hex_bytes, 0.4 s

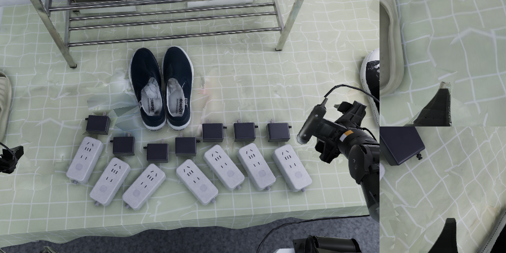R 323 693 302, 11 74 66, 39 -64 66, 69. L -435 719 253, 13 74 66, 98 -1 -19, 74. Camera 854, 0 92 39, 100 0 0

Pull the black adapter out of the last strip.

done
